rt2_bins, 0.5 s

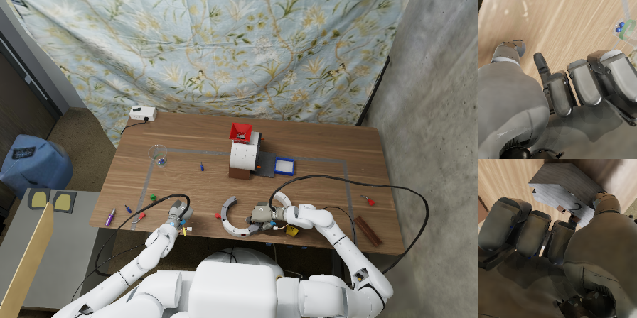R 358 -64 38, 2 3 -100, -51 -86 -4, 33, tips -37 -151 234, -35 -196 235, -9 -152 134, 12 -153 130, 32 -157 124. L 352 273 75, 14 38 -91, 98 -16 8, 16, tips -51 155 225, -50 180 226, -23 155 128, -2 156 126, 18 164 119. Camera -106 5 1329, 54 2 -84, 6 -100 1

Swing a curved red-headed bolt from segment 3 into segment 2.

0 128 128 128 128 128 128 255 128 128 128 128 128 128 128 128 128 128 128 128 128 128 128 135 174 125 124 127 199 190 127 126 129 127 130 129 128 128 128 128 128 128 128 128 128
